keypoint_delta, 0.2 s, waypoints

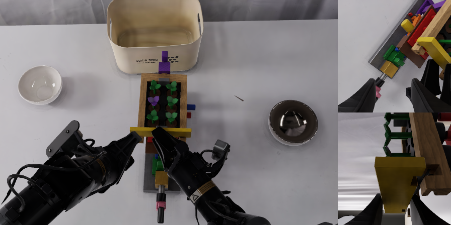R -19 763 329, -60 0 80, -1 100 -1, 30. L -98 730 261, 21 88 43, 70 -44 56, 38. Camera 968, 0 89 45, 100 0 0

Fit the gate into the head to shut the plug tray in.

R499499500504529501504471502 L500500500497502498503498503
